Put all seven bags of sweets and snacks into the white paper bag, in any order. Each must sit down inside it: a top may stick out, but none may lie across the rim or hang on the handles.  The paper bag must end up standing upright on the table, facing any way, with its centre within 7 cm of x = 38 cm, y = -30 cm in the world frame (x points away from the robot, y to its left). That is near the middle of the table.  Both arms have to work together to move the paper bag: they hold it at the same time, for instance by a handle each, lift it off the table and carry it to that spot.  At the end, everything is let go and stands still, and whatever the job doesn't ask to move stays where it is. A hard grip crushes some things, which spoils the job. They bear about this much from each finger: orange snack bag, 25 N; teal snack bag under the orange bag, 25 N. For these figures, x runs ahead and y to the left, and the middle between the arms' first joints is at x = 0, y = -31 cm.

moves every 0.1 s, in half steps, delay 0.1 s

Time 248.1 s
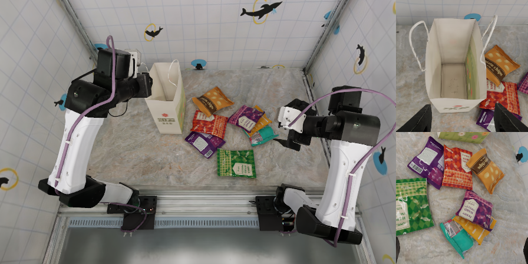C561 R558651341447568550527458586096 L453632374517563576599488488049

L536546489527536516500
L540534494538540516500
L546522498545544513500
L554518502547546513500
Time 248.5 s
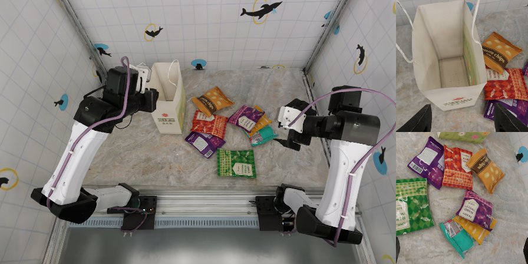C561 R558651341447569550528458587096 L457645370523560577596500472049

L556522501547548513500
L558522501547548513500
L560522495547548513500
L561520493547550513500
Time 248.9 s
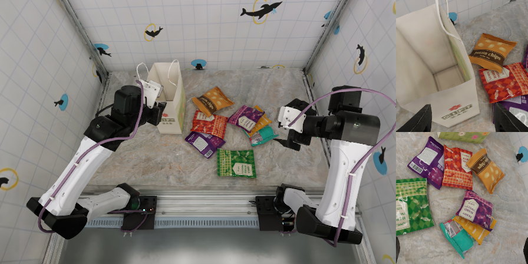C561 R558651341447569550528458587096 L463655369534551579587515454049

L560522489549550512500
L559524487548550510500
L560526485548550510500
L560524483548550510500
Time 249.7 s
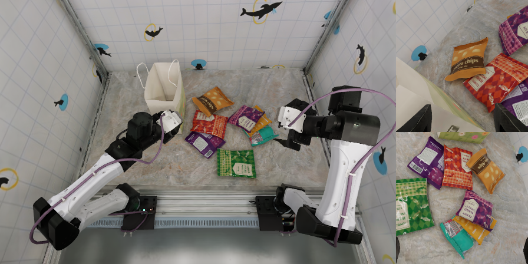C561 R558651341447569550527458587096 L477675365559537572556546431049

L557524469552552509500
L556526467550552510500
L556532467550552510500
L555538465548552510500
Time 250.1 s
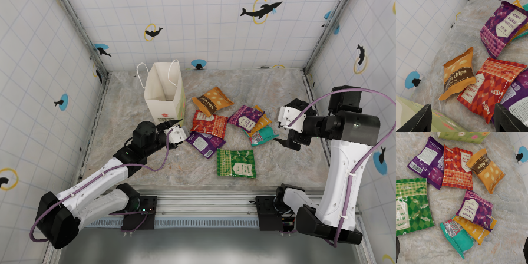C561 R558651341447569550527458587096 L483683361571530564536562430049

L554540461548552510500
L551538458548552510500
L550536456550552508500
L545536454550552508500
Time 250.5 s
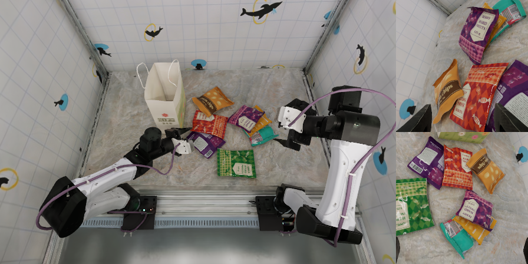C561 R558651341447569550527458587096 L490694357580529552515575435049

L544538452550552508500
L541538449550552508500
L540540447550552508500
L538542446549552506500
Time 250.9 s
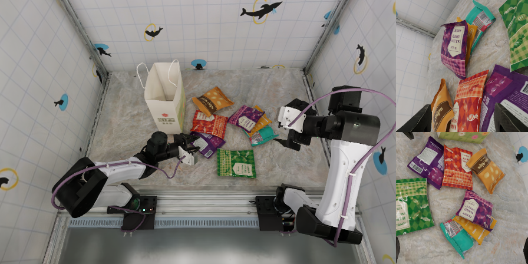C561 R558651341447569550527458587096 L497705353588530538494585447049

L536542447549552506500
L533544445549552506500
L532546442549552506500
L530548442546552505500
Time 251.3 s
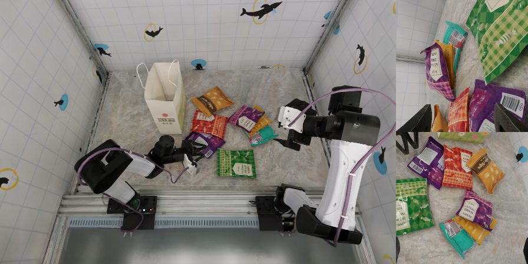C561 R558651341447569550527458587096 L502716347592532524477591466049

L520526455536540500500
L520516461535538498500
L522510467534534494500
L521520465529534498500
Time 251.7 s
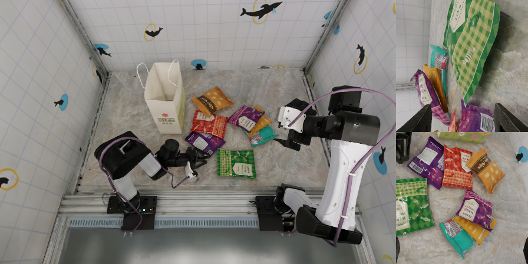C561 R558651341447569550527458587096 L505723342593534514468593483049

L516516469525530498500
L513506478519522493500
L513506483512516493500
L511510483508514493500
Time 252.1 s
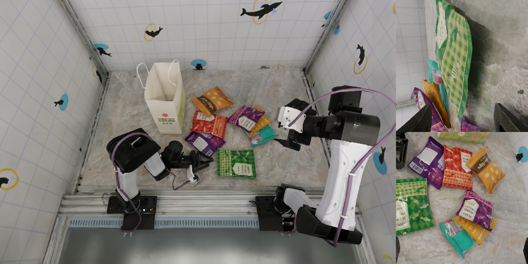C561 R558651341447569550527458587096 L507728340593535509465593493049

L509504484506512494500
L506504487505510492500
L501510485502510495500
L498514484501510496500
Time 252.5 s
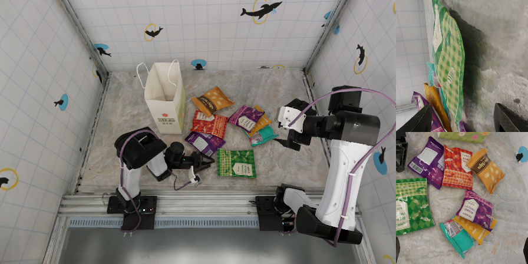C561 R558651341447569550527458587096 L509729341594533508468595496048

L496516482499508498500
L493516481498508501500
L491516482497508503500
L491518482495506504500
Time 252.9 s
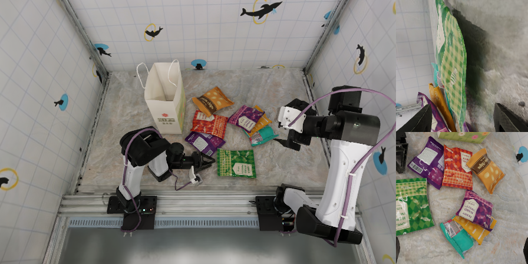C561 R558651341447569550527458587096 L509729341595530508470595498048

L491518482495508504500
L491518482495506504500
L491518482495506504500
L491516482495506504500
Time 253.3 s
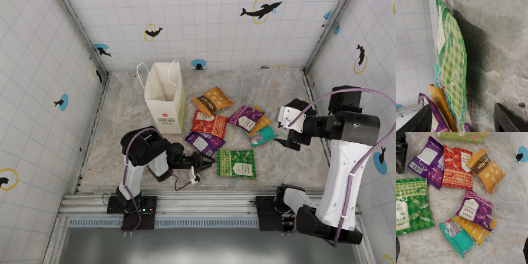C561 R558651341447569550527458587096 L510729340595529508471596499048

L490516484494504506500
L491516486494504506500
L490516489494502506500
L490514489494502506500
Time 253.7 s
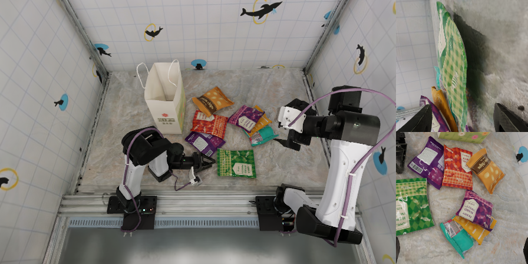C561 R558651341447569550527458587096 L510729340596529506471596500048

L491514493494500506500
L494512496495500504500
L494512496495500504500
L494512496495500504500
L494510496495498504500
L494510496495498504500
L494510496495498504500
L495510498495498504500
L495510498495498504500
L495510498495498504500
L495510498495498504500
L495510498495498504500
L498502490495498504500
L500492483495498504500
L518496485495498504500
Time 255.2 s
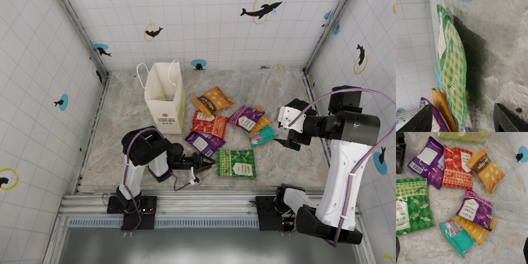C561 R558651341447569550527458587096 L509729338595530505470596499048

L538498495
L555500506
L562500514
L561500521503492501500
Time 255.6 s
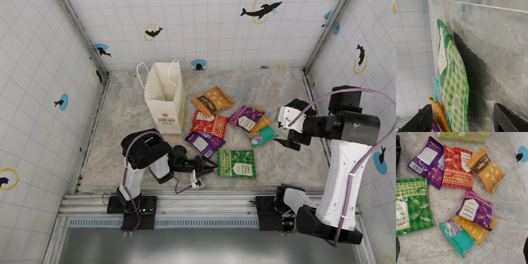C561 R558651341447569550527458587096 L514729334595531500469595498047

L543498525503490501500
L537500527503490501500
L535500526502490499500
L537500527502488499500
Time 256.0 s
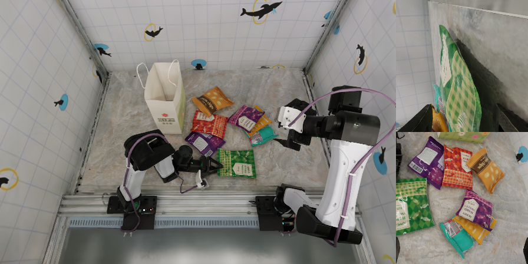C561 R558651341447569550527458587096 L518729334595531499469595498047

L537500525504488499500
L535500526504488501500
L537500525504490501500
L534500524503490501500
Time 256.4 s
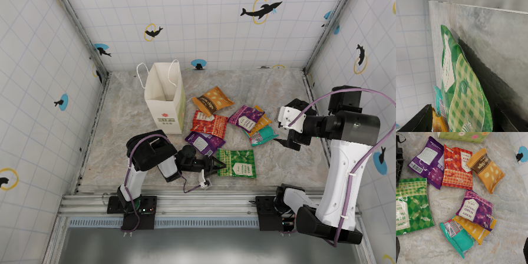C561 R558651341447569550527458587096 L521729334595531500469595498047

L530500523502490499500
L523500523504488499500
L519500523504488499500
L518500521504490499500
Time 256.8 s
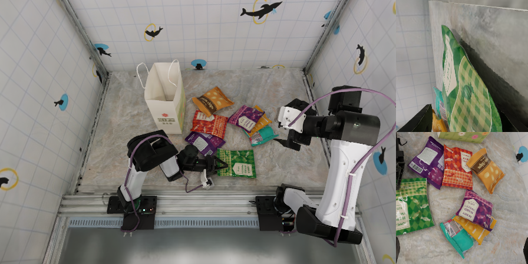C561 R558651341447569550527458587096 L523729335595531500469595498047

L516500522504490499500
L516500522504490499500
L518500521504490499500
L516500522504490499500
L516500522504490499500
L516500522504490499500
L516500522504490499500
L516500522504490499500
L516500522504490499500
L516500522504490499491
L518500521504490499491
L519496523504490499482
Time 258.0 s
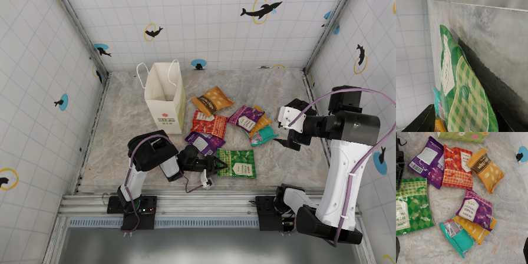C561 R558651341447569550527458587096 L523730335595532500468595497038

L516492522506490498482
L516490520505492496482
L516490520505492496484
L516490520505492496487
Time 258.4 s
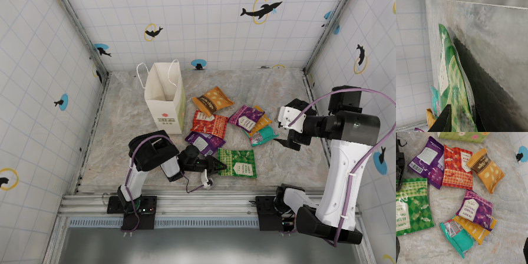C561 R558651341447569550527458587096 L523730335595533501467594497013

L516490520505492496490
L515490518505492496491
L515490518505492496495
L515490518505492496495
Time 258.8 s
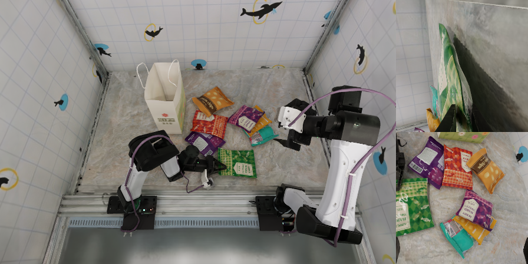C561 R558651341447569550527458587096 L523730335594533501467594497011

L507460519503494497495
L500430517503494497490
L491402516505494496490
L486380516506494494490
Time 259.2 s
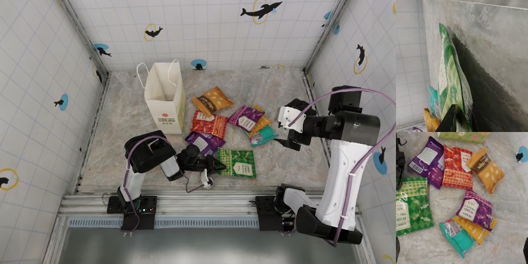C561 R558651341447569550527458587096 L521728334592538500462592493011

L499390520512496485490
L512402528517496477490
L522416530520496474490
L526414531521498471490
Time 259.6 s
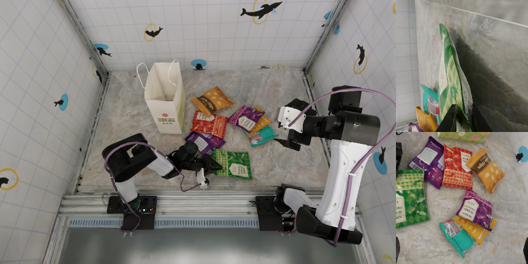C561 R558651341447569550527458587096 L518726333589545499455589489011

L529410532523498468490
L529410532523498468490
L530412530523498468490
L530416525521498471490
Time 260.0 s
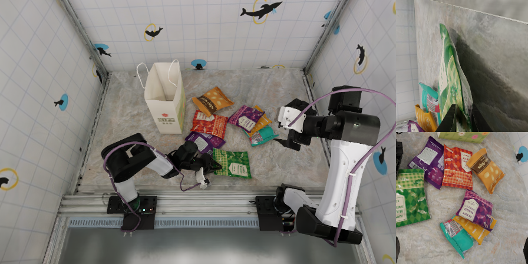C561 R558651341447569550527458587096 L518724334590544501457589489011

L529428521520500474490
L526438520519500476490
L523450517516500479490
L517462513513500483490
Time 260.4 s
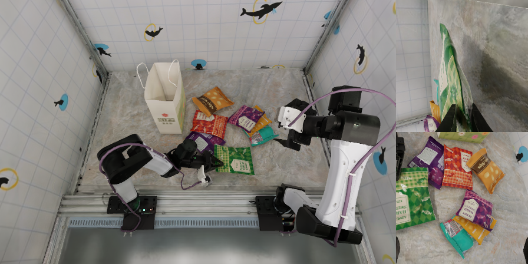C561 R558651341447569550527458587096 L520718335593537502463593494000

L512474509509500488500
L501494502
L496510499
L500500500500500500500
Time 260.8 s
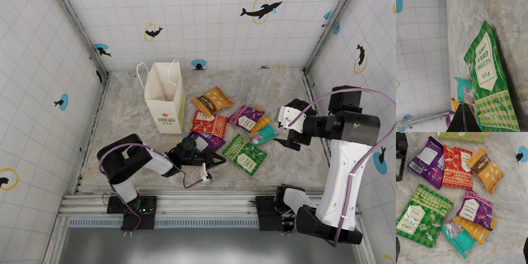C561 R558651341447569550527458587096 L522713337595530504470595498000

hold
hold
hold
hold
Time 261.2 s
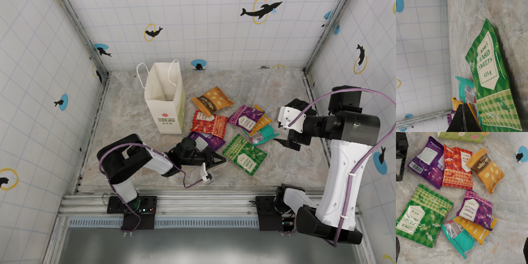C561 R558651341447569550527458587096 L522713337595530504470595499000

hold
L503518503499486503521
L505532509497472503521
L507546514495462504537
L504566511492456507523
L496576512488454509518
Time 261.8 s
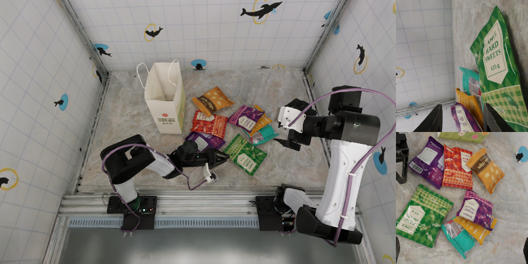C561 R558651341447569550527458587096 L525714339594528517472596497043

L490568514490454508507
L486558516491458505500
L486544514493468505500
L484542510493474505500
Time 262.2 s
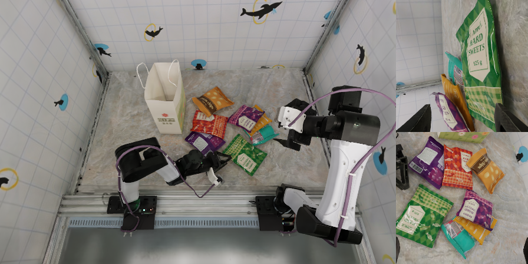C561 R558651341447569550527458587096 L526720341590530533471595491049

L486542507493476505500
L488548502493478505500
L489552500491478505500
L490548502493478505500
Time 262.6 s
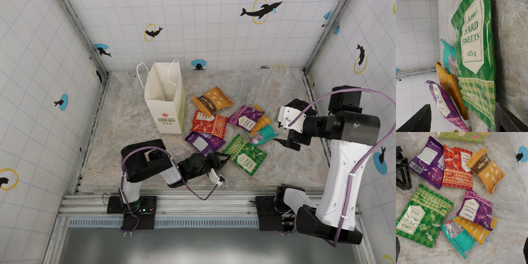C561 R558651341447569550527458587096 L525723342586531541472595487049

L492536503495482504500
L494528502494488502500
L496520501496492501500
L497520497496494501500
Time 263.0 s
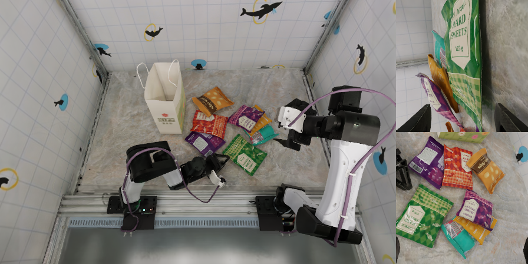C561 R558651341447569550527458587096 L525725343583532545472595485049

L497522497496496501500
L498522494494496502500
L498520494
L499510496
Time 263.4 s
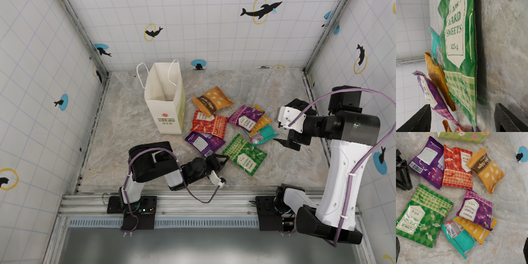C561 R558651341447569550527458587096 L524727342582533546472594483049

L499504498
hold
hold
hold
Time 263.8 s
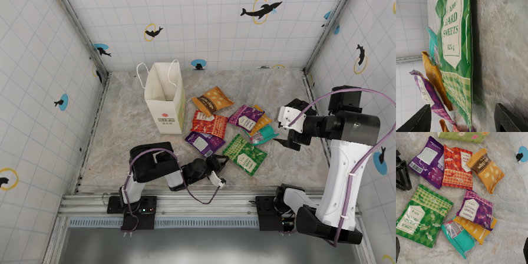C561 R558651341447569550527458587096 L524727342582533547472594482049

L507504502
L513506506
L521510512
L524516515
L531514521
L534512524
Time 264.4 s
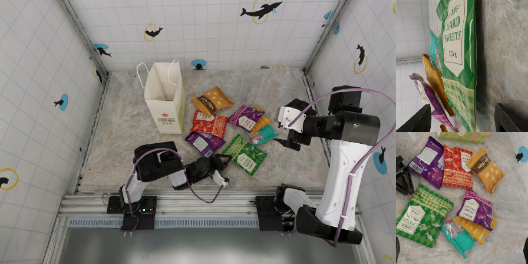C561 R558651341447569550527458587096 L529728344582532547473595483049

L533508522
L518516515498502507500
L509524514498502511500
L507524514498502511500
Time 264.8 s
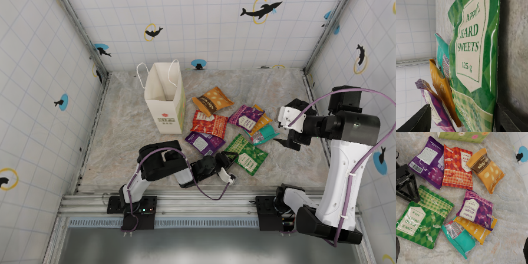C561 R558651341447569550527458587096 L535727346583529547476596484049

L510522516497502510500
L508520516497502510500
L508518516499502509500
L508516516499502509500
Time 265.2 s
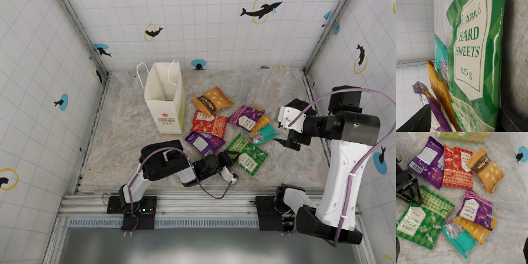C561 R558651341447569550527458587096 L537727348583530548475595483049

L510516516498502507500
L505514513498502507500
L500514511498502507500
L497512510498502507500
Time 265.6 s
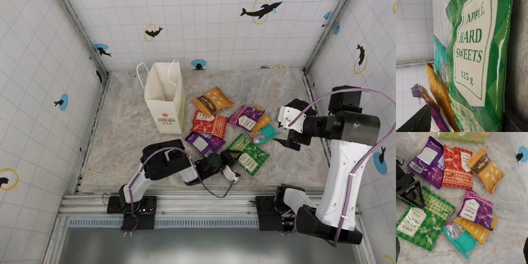C561 R558651341447569550527458587096 L539728349583530548475595483049

L496512508498502507500
L495512508498502507500
L495512508498502507500
L496512506498502507500
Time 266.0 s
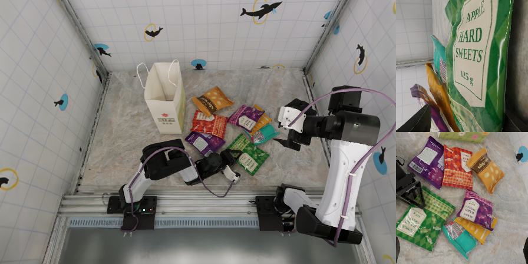C561 R558651341447569550527458587096 L539728350582531548474595483049

L496510501500504506500
L499506498
L499506496
L497506497
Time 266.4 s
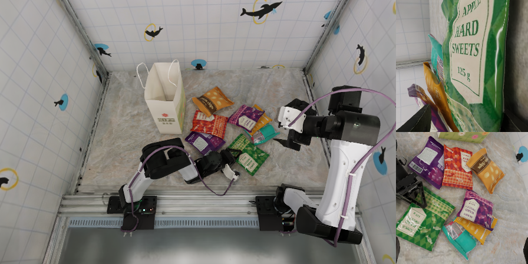C561 R558651341447569550527458587096 L539729350582532547473595483049

L497506497
L497506497
L497506497
L497506497
L497506499
L497506499
L497506499
L497506499499500503491
L497506497499500503491
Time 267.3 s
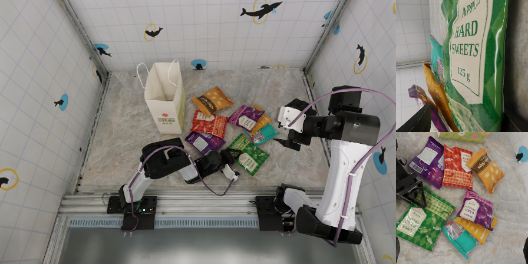C561 R558651341447569550527458587096 L539729350582533546472594483045

L497502499498500501482
L500498500499500498482
L501492502501498496482
L503488503502498495483
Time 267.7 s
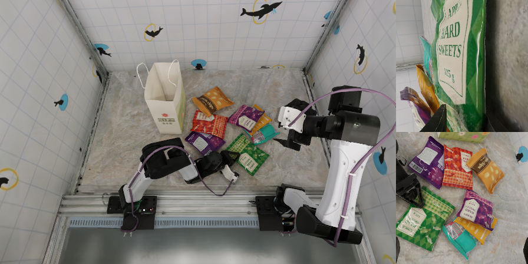C561 R558651341447569550527458587096 L539731349582536546469593482020

L503488503502498495486
L501488504502498495488
L501488504502498495490
L503488501502498495491
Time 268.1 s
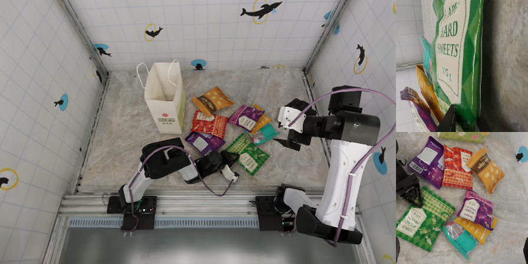C561 R558651341447569550527458587096 L539731349582536546469593482011

L503488501502498495495
L503490501502498495495
L494460496502500495495
L486430490
L478402487
L481376488502500493490
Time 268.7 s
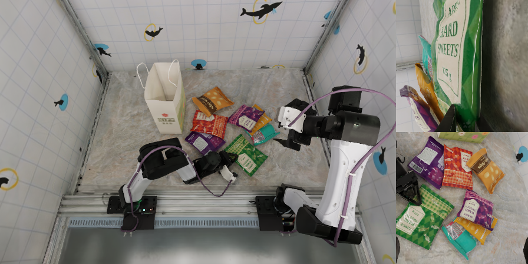C561 R558651341447569550527458587096 L535727348581537545468593482011

L491400493504498492490
L494448496
L492496496
L493510498496498508490
